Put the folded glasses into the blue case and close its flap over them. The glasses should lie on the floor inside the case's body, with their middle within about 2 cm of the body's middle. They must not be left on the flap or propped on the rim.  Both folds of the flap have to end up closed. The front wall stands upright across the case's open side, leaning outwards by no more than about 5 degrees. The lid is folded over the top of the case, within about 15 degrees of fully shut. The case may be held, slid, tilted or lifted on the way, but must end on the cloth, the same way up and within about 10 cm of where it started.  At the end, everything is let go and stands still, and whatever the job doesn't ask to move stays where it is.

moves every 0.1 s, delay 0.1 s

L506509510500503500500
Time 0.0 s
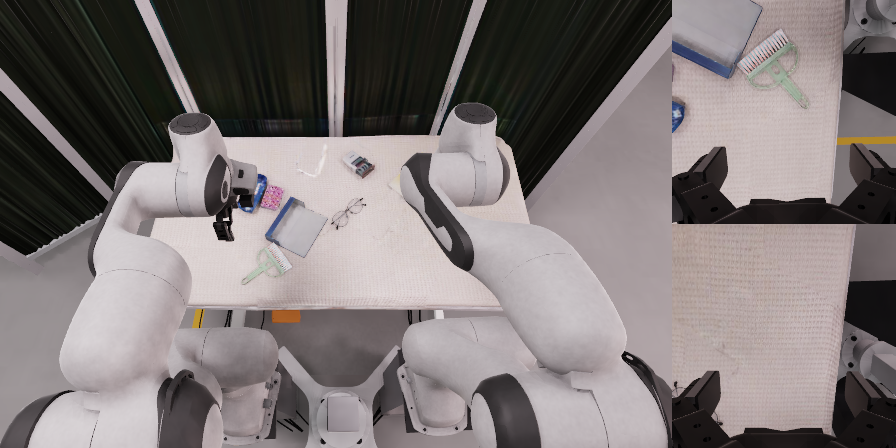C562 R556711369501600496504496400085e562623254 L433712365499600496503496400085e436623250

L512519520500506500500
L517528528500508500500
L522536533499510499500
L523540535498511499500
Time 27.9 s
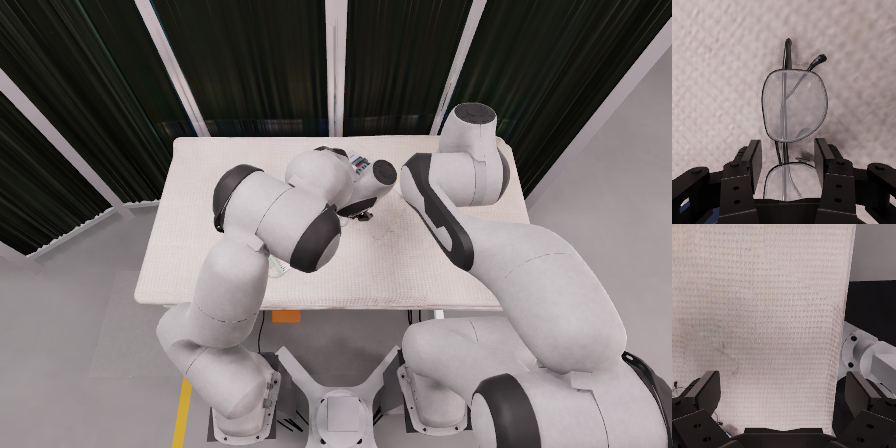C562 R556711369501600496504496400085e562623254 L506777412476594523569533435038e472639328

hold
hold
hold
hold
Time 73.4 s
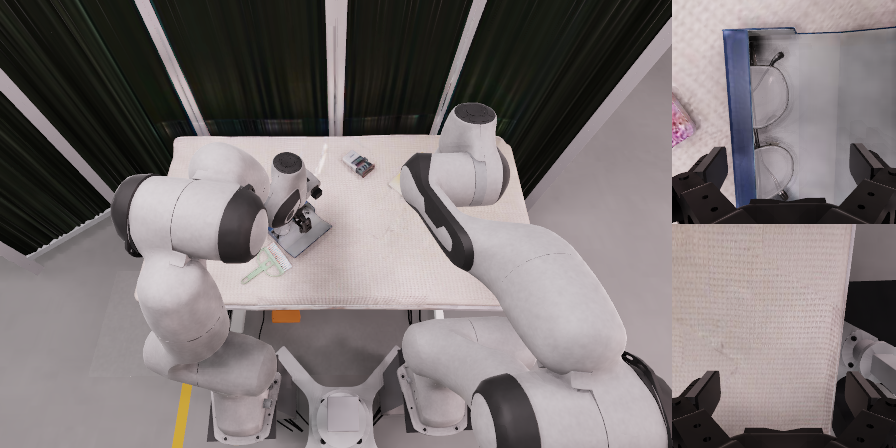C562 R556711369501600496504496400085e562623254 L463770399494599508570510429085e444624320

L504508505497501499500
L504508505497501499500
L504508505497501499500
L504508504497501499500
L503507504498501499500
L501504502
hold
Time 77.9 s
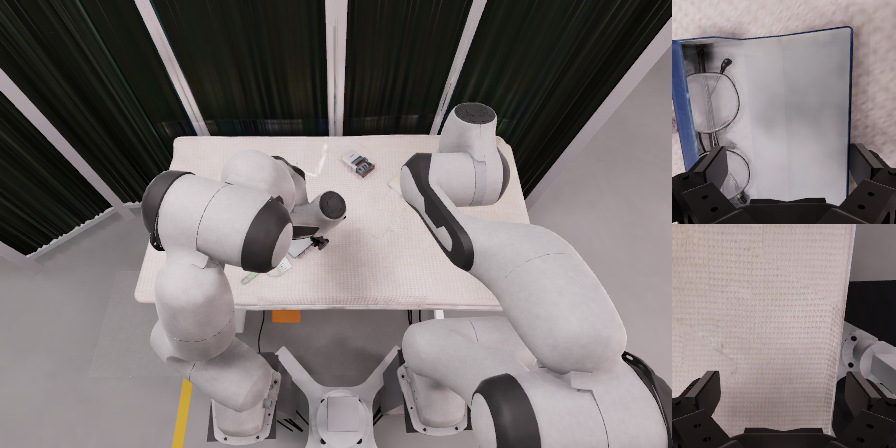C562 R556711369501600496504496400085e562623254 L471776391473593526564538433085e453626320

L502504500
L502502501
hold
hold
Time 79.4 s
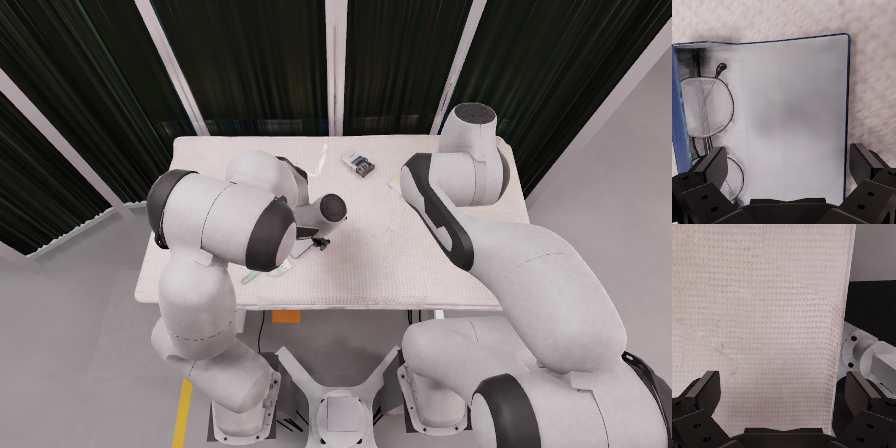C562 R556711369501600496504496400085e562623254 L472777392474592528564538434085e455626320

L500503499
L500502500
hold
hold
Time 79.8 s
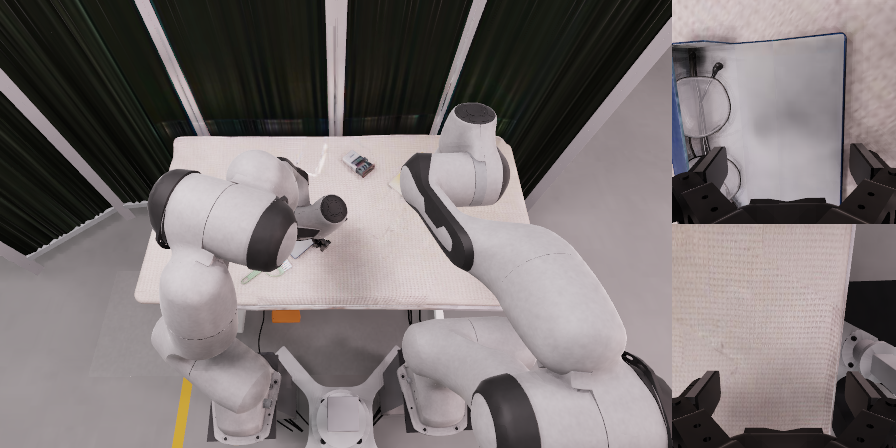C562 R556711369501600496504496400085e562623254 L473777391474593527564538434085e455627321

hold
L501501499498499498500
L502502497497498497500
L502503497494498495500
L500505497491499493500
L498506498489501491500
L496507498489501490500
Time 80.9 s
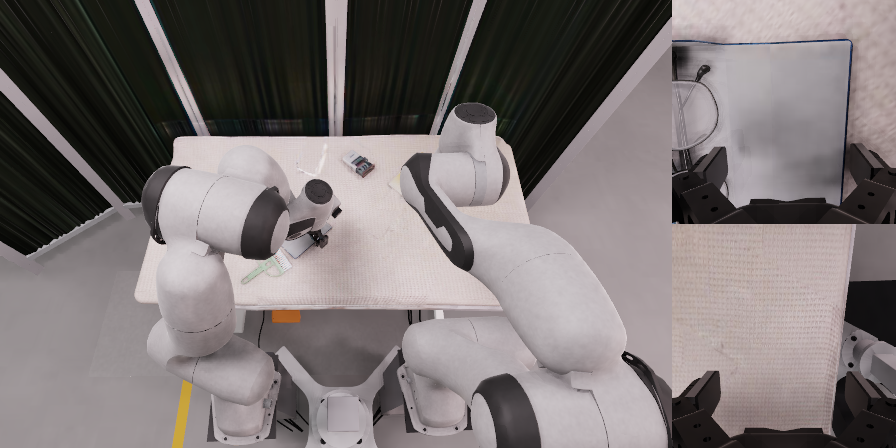C562 R556711369501600496504496400085e562623254 L473780392485598515570521432085e451628325

L500502496497502498500
L501501496498502498500
L501500497498502498500
L500500497498502499500
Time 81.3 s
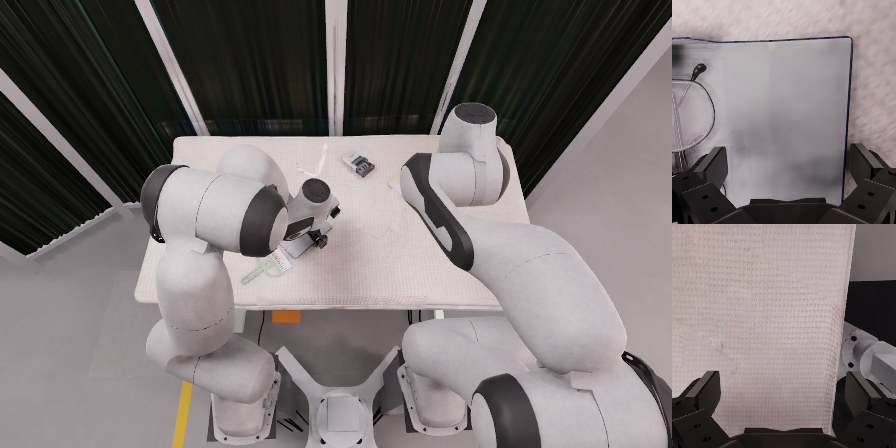C562 R556711369501600496504496400085e562623254 L473781392486598514570520432085e451628325

L499500497498502499500
L499499497
L499499497
L499499497
L499499497
L499499497
L499499497
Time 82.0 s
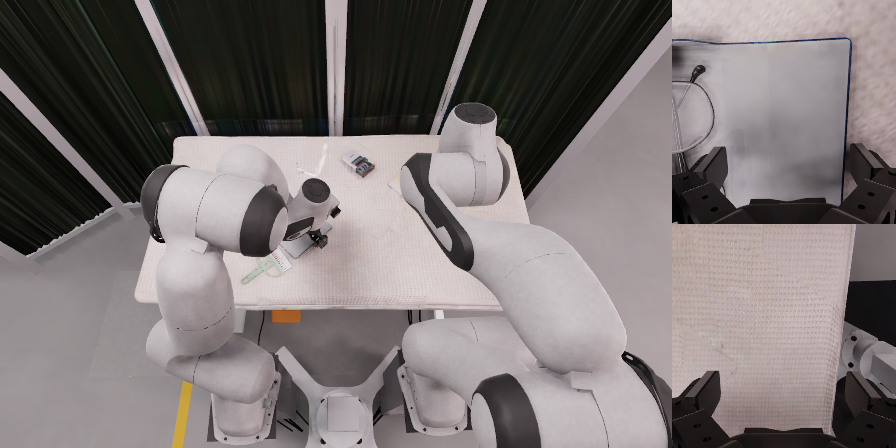C562 R556711369501600496504496400085e562623254 L473781392487598514570519431085e451628325

L499499497
L499499496
L499499496
L500499496
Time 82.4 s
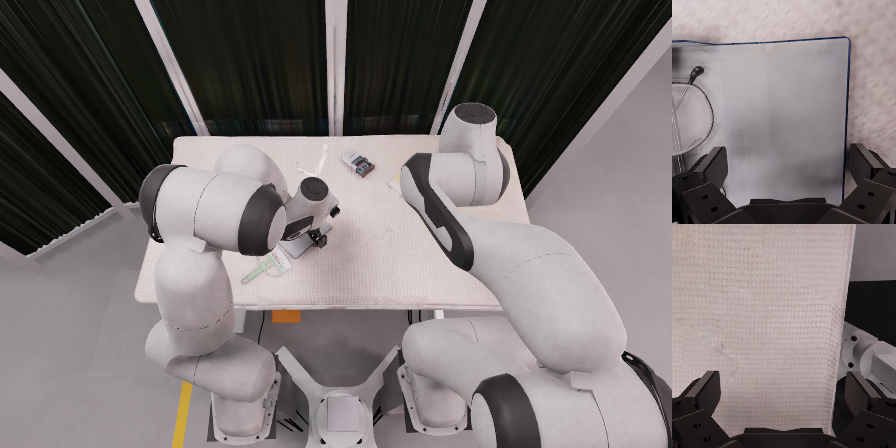C562 R556711369501600496504496400085e562623254 L473781392488598513569518430085e450628326

L500499497
L500499498
L499499498
L499499498
L499499498
L499499498
L499499498
L499499498
L499498498
L499498499
L500498499
L498498500
L497498502
L496497503
L495497504
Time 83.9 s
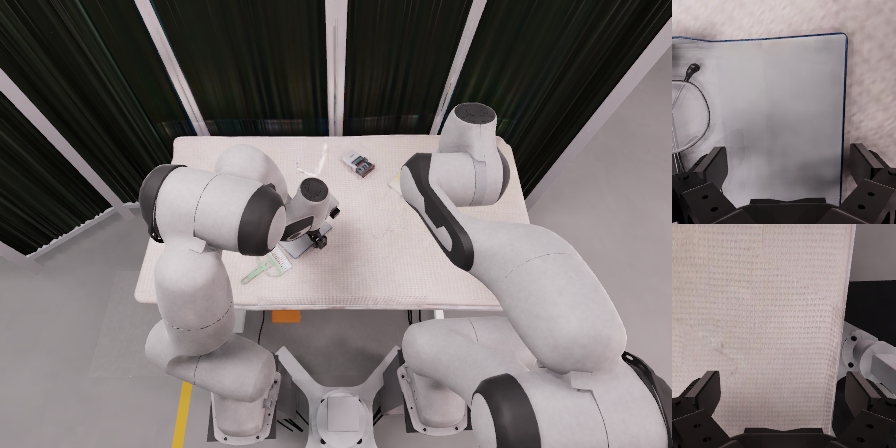C562 R556711369501600496504496400085e562623254 L472781391488598512569518430085e450628326

L495496505
L496496505
L496494505
L497492506
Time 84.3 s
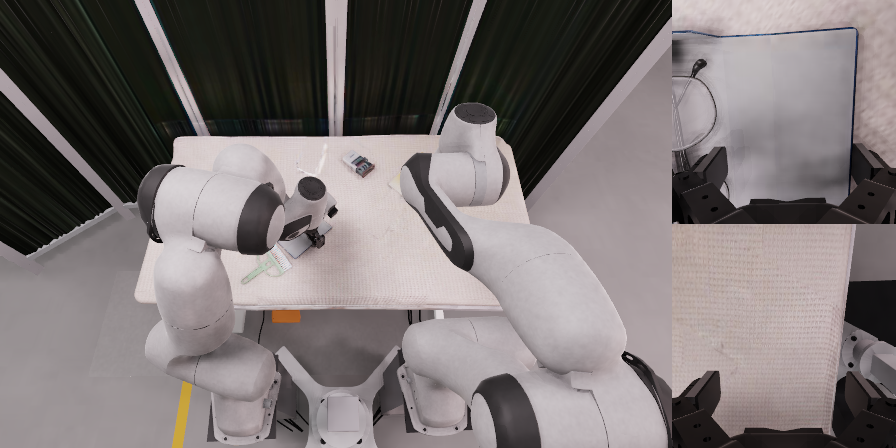C562 R556711369501600496504496400085e562623254 L471781392488598512569517430085e449628326

L497490506
L497488506
L497487506
L497487506
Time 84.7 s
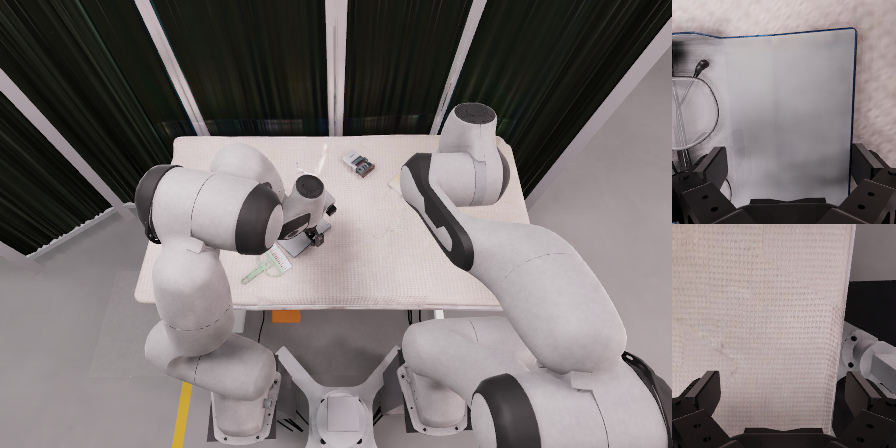C562 R556711369501600496504496400085e562623254 L470780393488599512569517430085e449628326

L496487505
L496486504
L496488503
L497490502
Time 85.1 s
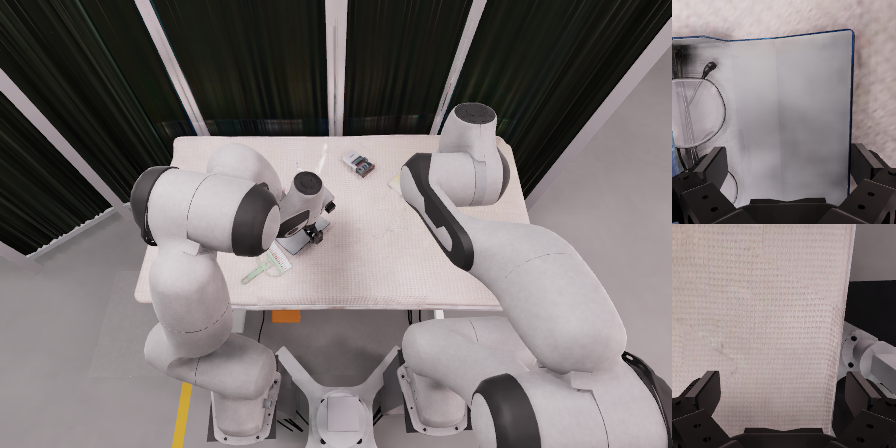C562 R556711369501600496504496400085e562623254 L470778394489599513569517430085e448627324

L498493501
L498494500
L498495500
L498495500
L498495500
L498495500
L498495500
L499495500
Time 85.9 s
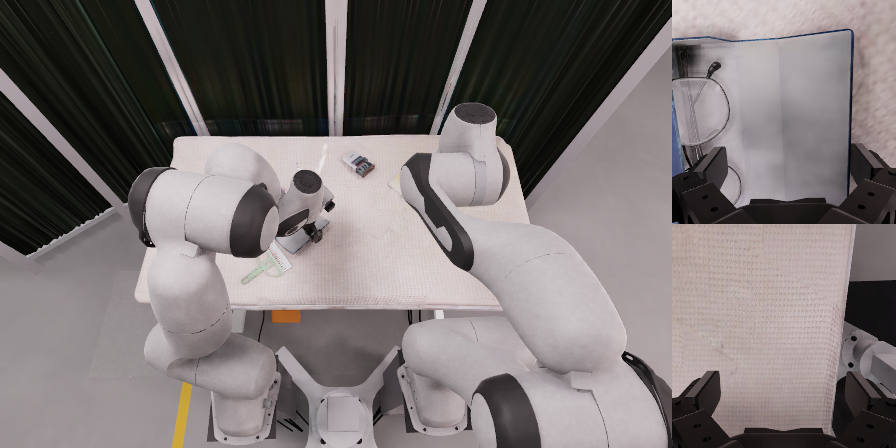C562 R556711369501600496504496400085e562623254 L469777395488599513569517430085e447627324

L499496500
L500497500
hold
hold
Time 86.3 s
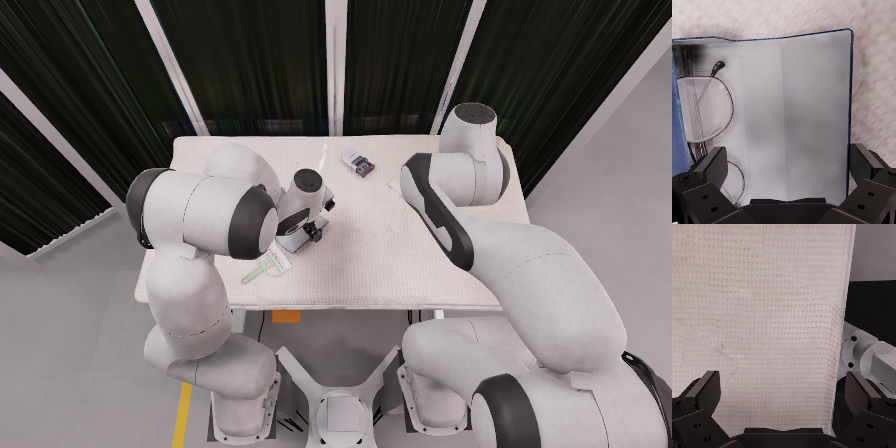C562 R556711369501600496504496400085e562623254 L469776395488598513569518430085e447626323

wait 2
L501500499500499500500
L503500498500498500500
L504501497
L505502496
L504505497
L503508497
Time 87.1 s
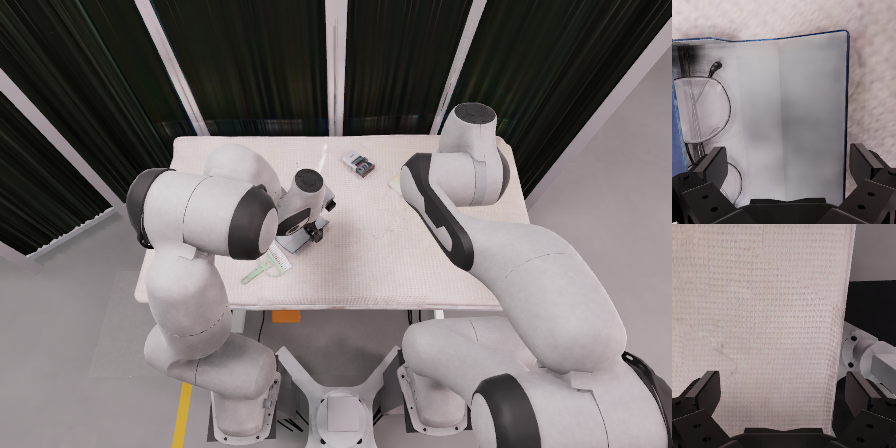C562 R556711369501600496504496400085e562623254 L470776394488598512569518430085e447626323

L502510498
L502512500
L501512502
L500512504
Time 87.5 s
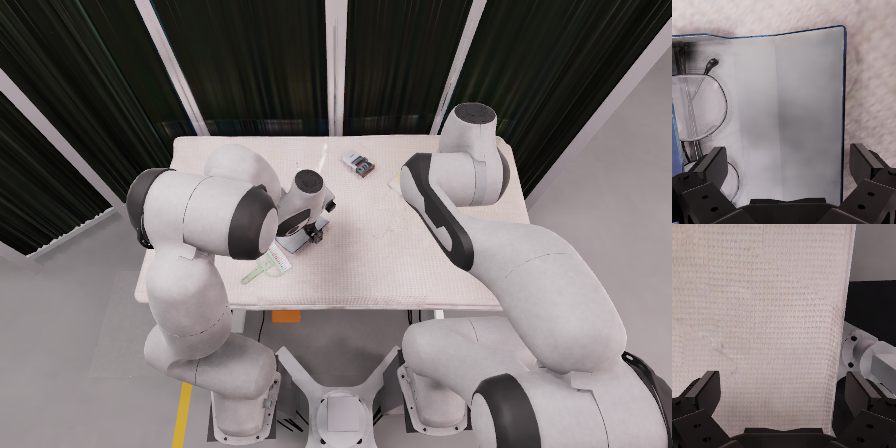C562 R556711369501600496504496400085e562623254 L470776394487598512569517430085e447626323

L499511506
L498510507
L498508508
L499507509
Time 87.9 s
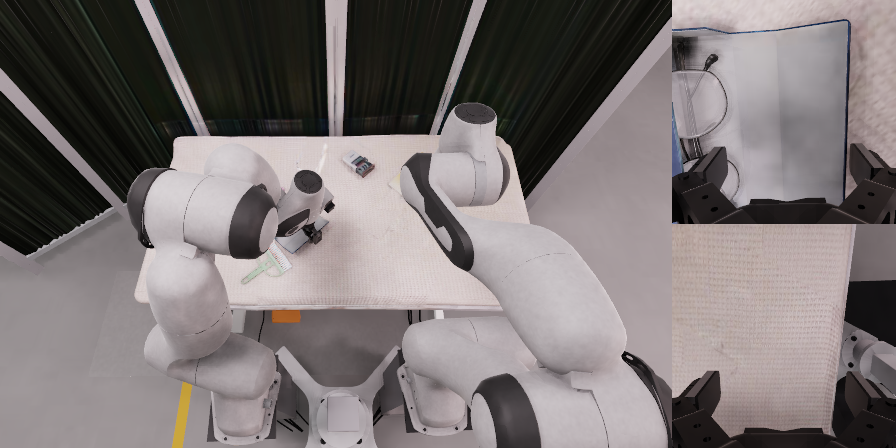C562 R556711369501600496504496400085e562623254 L469777393487598511569517430085e447626323

L498505510
L498502511
L497500513
L496497513
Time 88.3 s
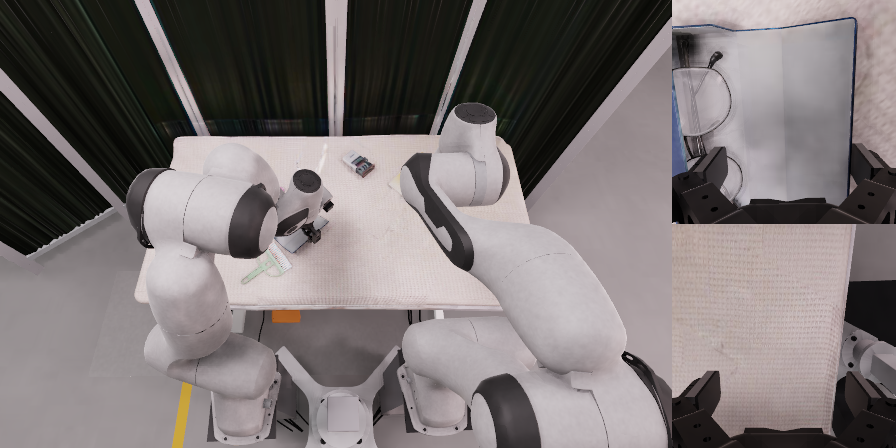C562 R556711369501600496504496400085e562623254 L468777394487598512570517431085e447626323

L496496514
L495494513
L495493513500500499500
L494493512
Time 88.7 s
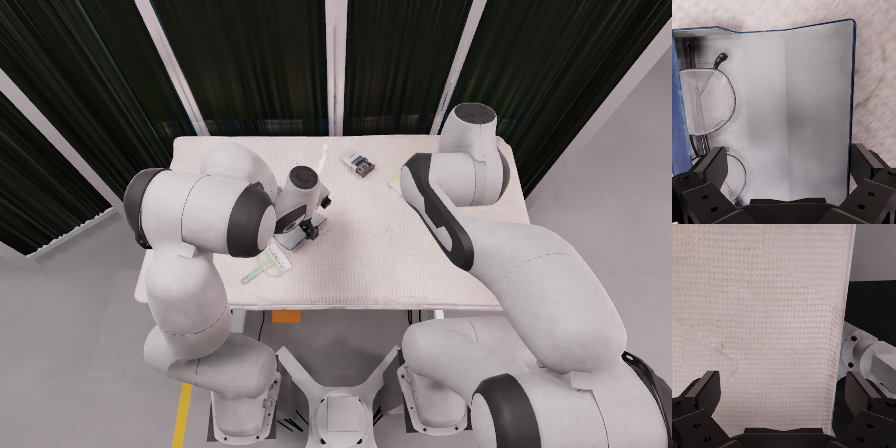C562 R556711369501600496504496400085e562623254 L466776396488599512570517431085e446626323

L494493512499500499500
L494494511498500498500
L495496511498500498500
L495497511498500498500
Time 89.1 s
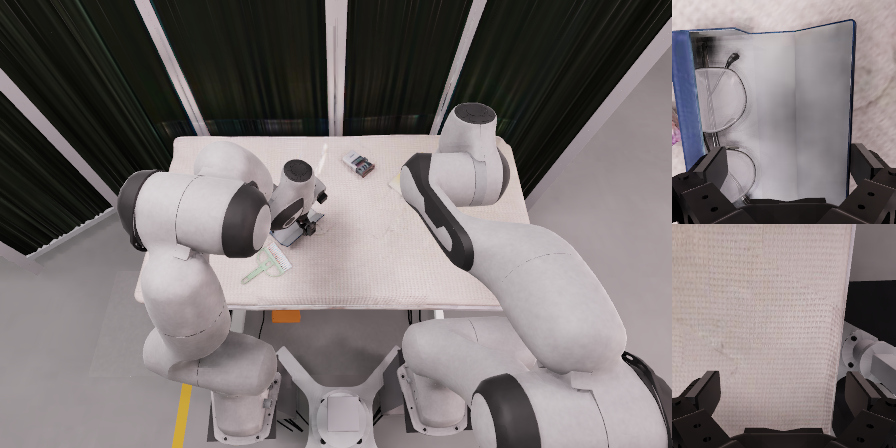C562 R556711369501600496504496400085e562623254 L464773398490599510571515431085e444626323

L494498511498500498500
L495498511498500498500
L495498512498500498500
L495499511497500498500
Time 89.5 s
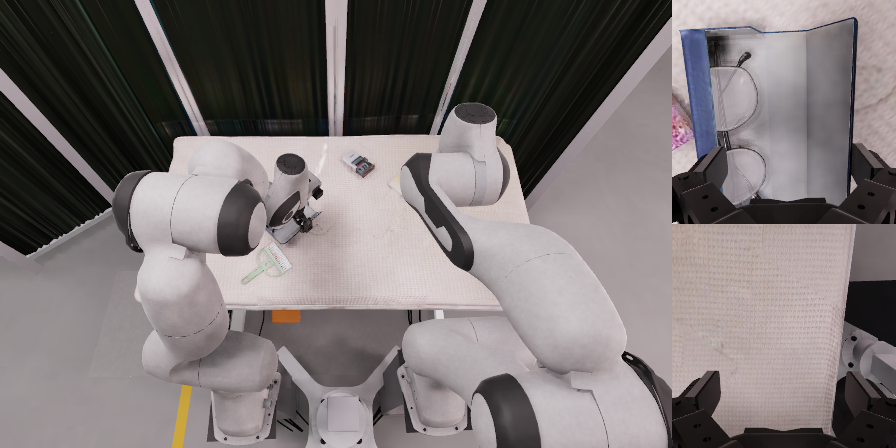C562 R556711369501600496504496400085e562623254 L462772400492599508571511431085e443625323

L496500511497500498500
L496501511498500498500
L498503510
L500504508
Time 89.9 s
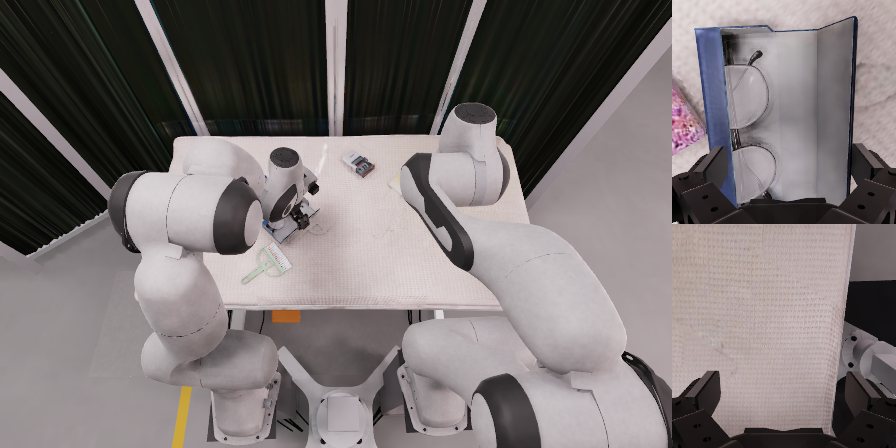C562 R556711369501600496504496400085e562623254 L460771402494600506571508430085e441625323

L502504506
L503505506
L503505506
L502505506
L502505506
L502505506
L502505506
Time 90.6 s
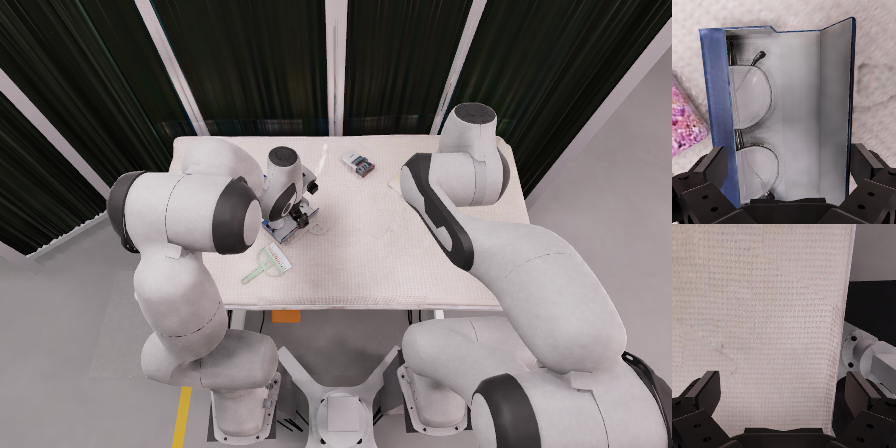C562 R556711369501600496504496400085e562623254 L460771402495600506571508430085e441626323

L502505505
L501505503
L501503502
hold
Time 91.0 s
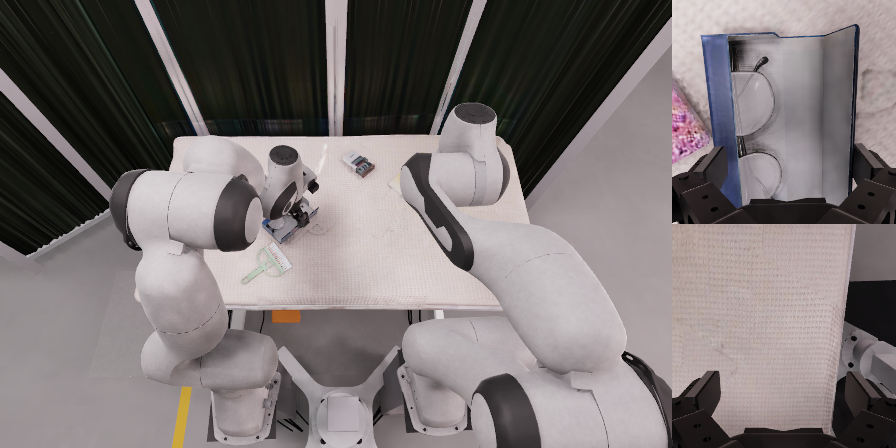C562 R556711369501600496504496400085e562623254 L460772403495600505571507430085e441626325

hold
hold
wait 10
L499498502498500498500
L497498505497500497500
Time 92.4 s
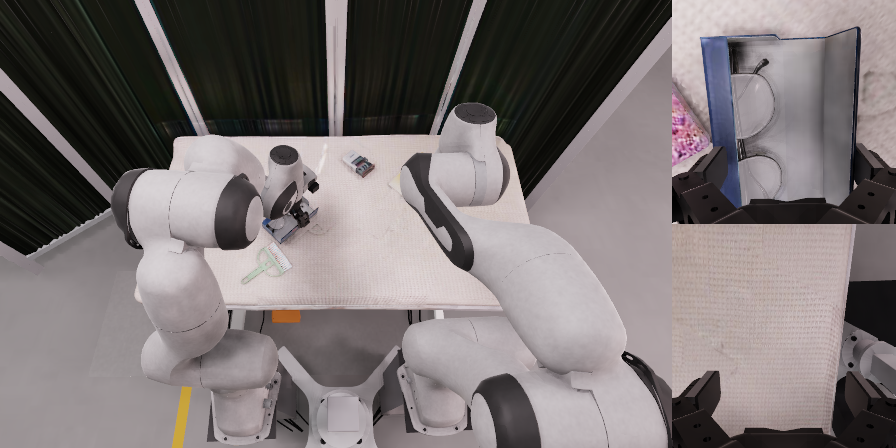C562 R556711369501600496504496400085e562623254 L461773404495600505572507431085e441627325

L495499507496500497500
L492500509496500497500
L492502509497500497500
L494506507496500496500
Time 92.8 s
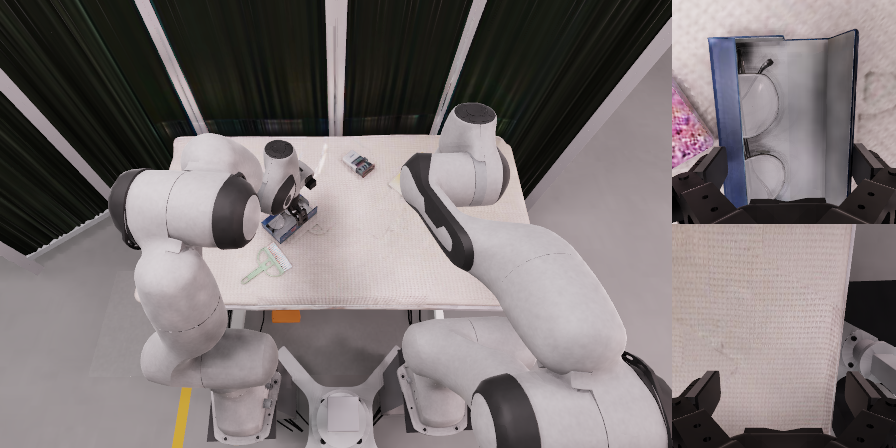C562 R556711369501600496504496400085e562623254 L460771405498600502572503431085e440627325

L496509506496500496500
L498511505496500496500
L499512506496500496500
L499511505497500497500
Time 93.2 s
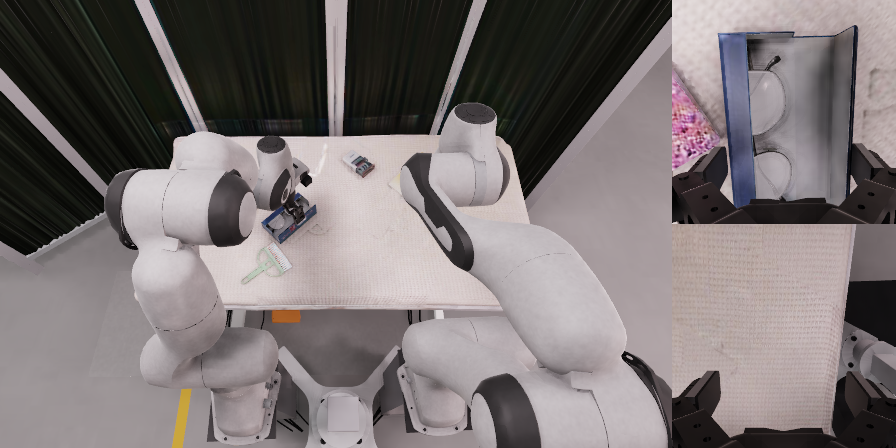C562 R556711369501600496504496400085e562623254 L458771406502600499572498431085e438627326

L500510505
L500508505
L500507504
L500506504
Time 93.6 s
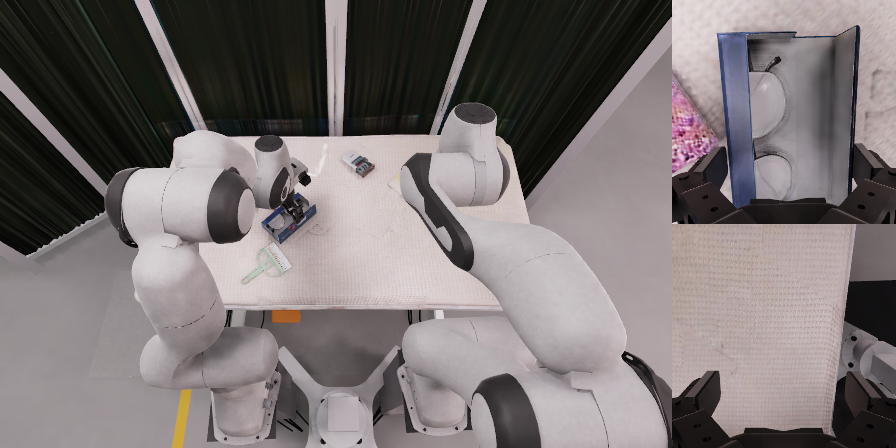C562 R556711369501600496504496400085e562623254 L458773406503600497572496431085e438628328

L500506504
L500506504
L500506504
L499506503
L499505502
L499503501
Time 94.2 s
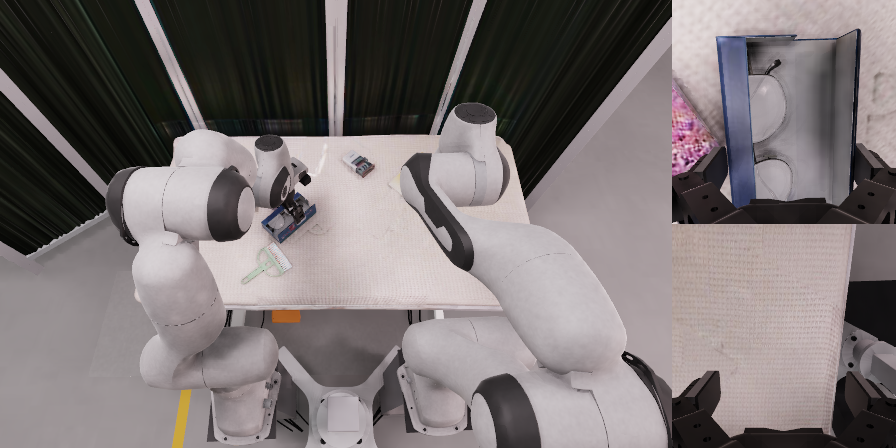C562 R556711369501600496504496400085e562623254 L458773407504600497572495431085e437629329

hold
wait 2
L497498503499500499491
L495496506497500497491
L493494508495500496480
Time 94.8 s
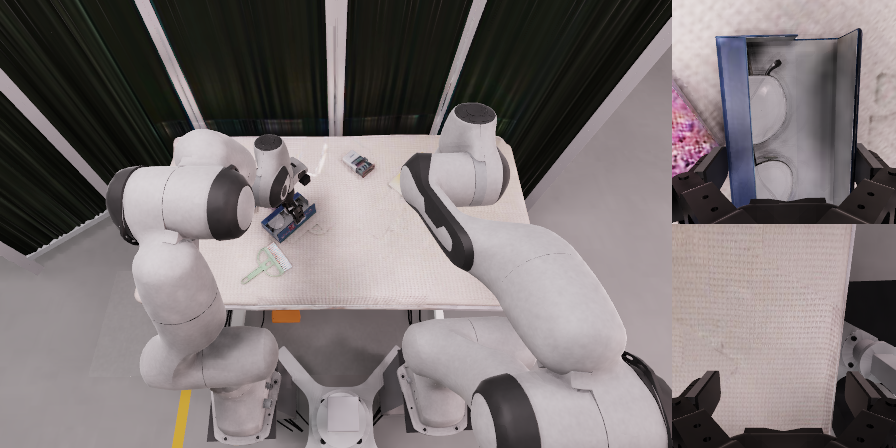C562 R556711369501600496504496400085e562623254 L458774407505600496572494431081e437629329

L492494508494500494488
L493494508494500494481
L493494507494500493491
L493495508495499495480
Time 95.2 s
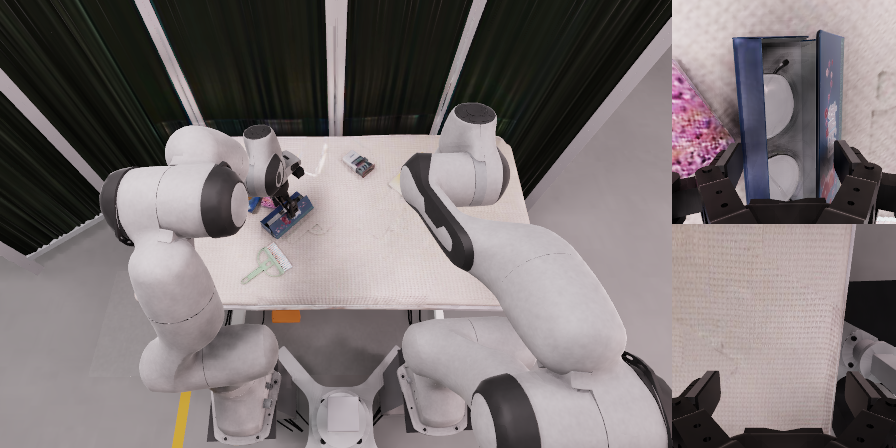C562 R556711369501600496504496400085e562623254 L455771409511599490571486431060e434630330

L492495509497499497487
L492497510499500499476
L492499509499500500487
L493501508499500500480
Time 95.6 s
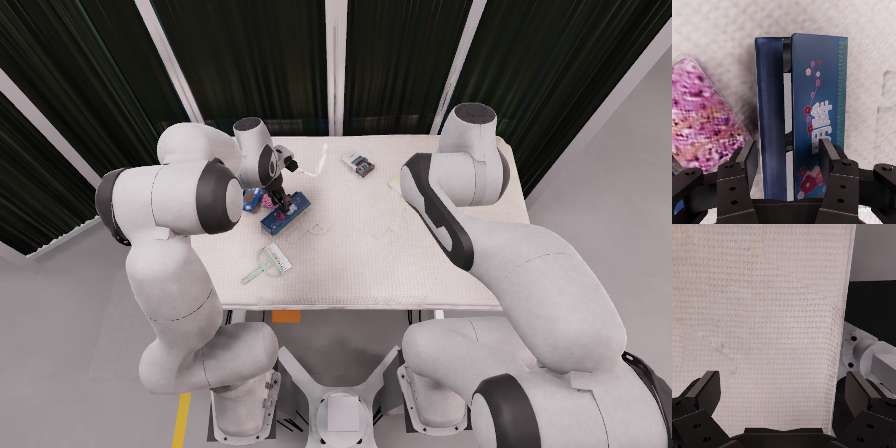C562 R556711369501600496504496400085e562623254 L453769412514598487571481432039e432631331

L492503508499500501491
L493503506500500501493
L492504505
L491504505
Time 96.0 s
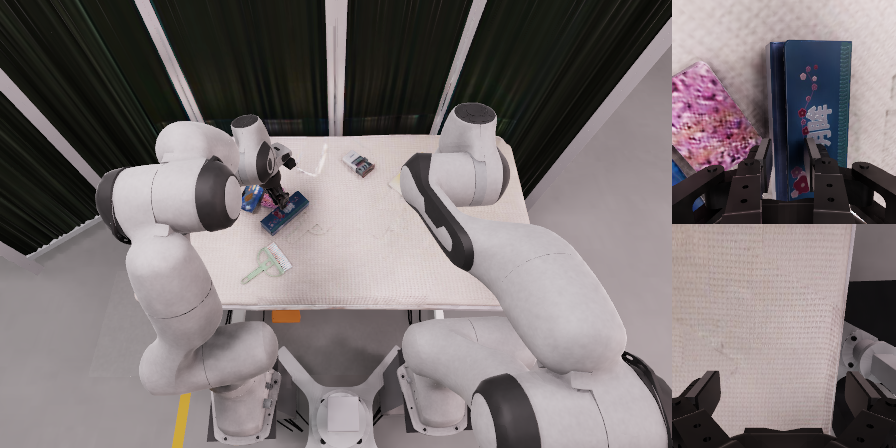C562 R556711369501600496504496400085e562623254 L451770414515598487571480432024e431632333

L491504505
L492505505
L493506503
L494504502
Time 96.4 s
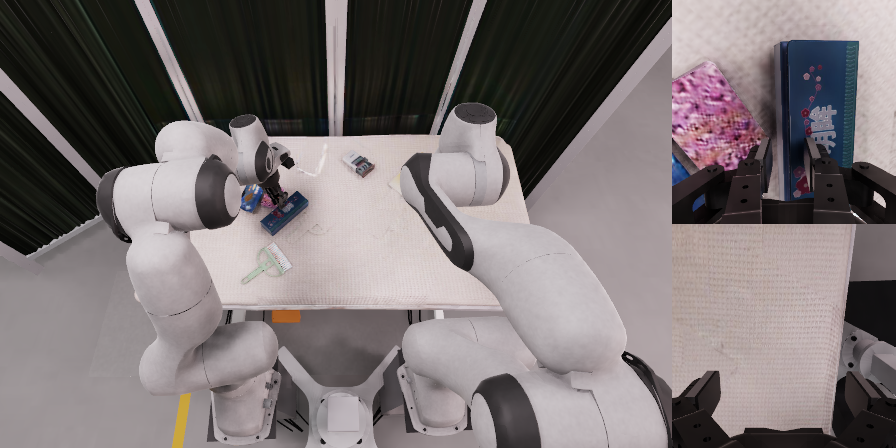C562 R556711369501600496504496400085e562623254 L450771415515598487571480433024e431633334

L494503502
L495501502
L495500502
L495500501
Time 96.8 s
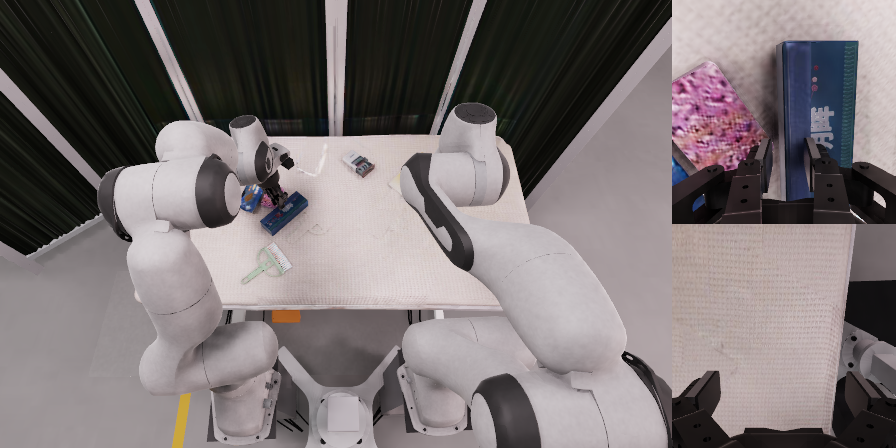C562 R556711369501600496504496400085e562623254 L450772416516598487571480433024e430633335

L495500501
L495500501
L495500501
L495500501
L495501500
L495501500
L496500500
L497500500
L498500500
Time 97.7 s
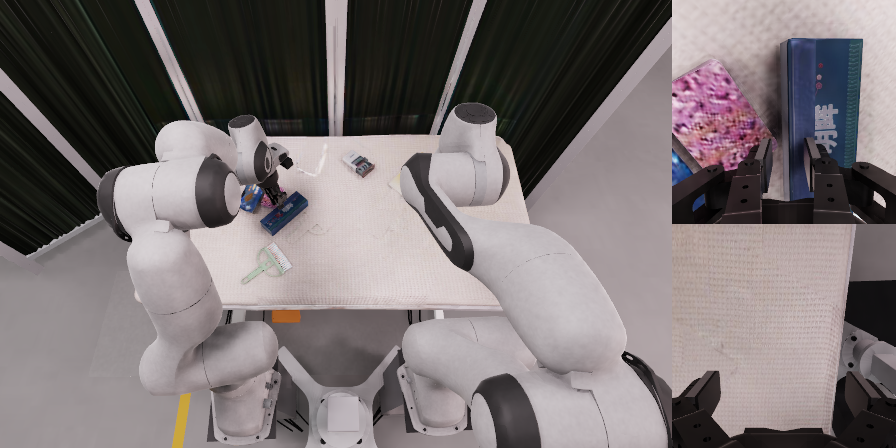C562 R556711369501600496504496400085e562623254 L449772416515598487571480433024e430633335

L498500500
L498500500
hold
hold
hold
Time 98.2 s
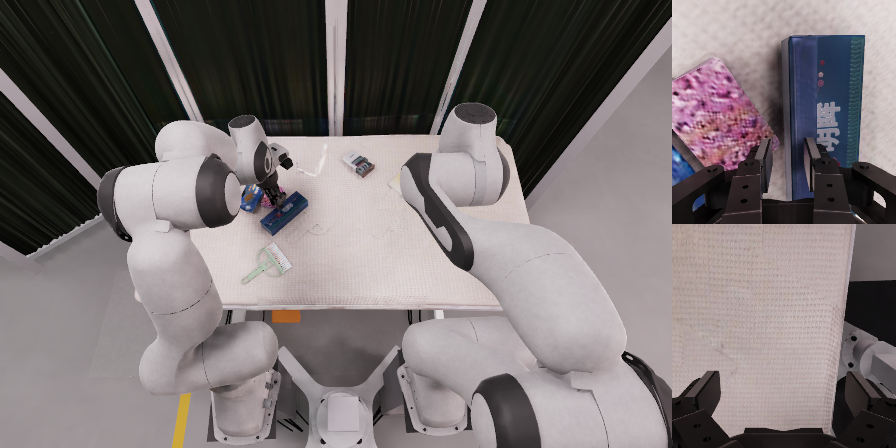C562 R556711369501600496504496400085e562623254 L449772416514598487571480432024e430633335

hold
hold
hold
L501480499503499503520
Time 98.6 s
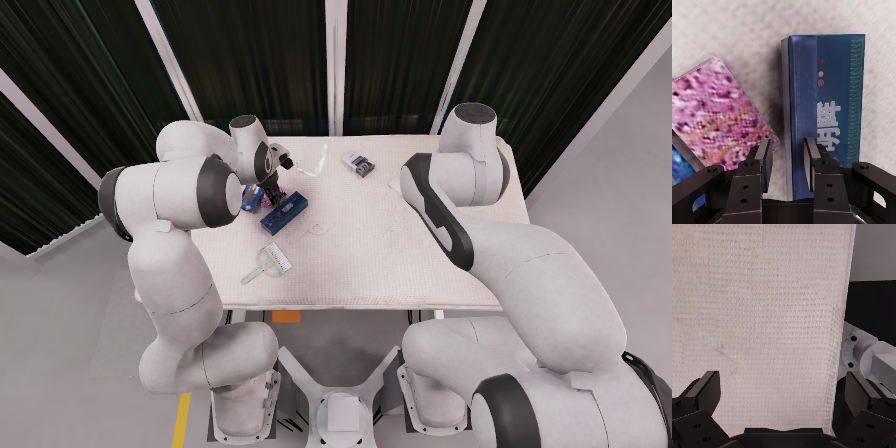C562 R556711369501600496504496400085e562623254 L449772416514598487570481432024e431633334

L502460498506499506520
L505441487510499511540
L507429474513499514540
L505445469510499511540
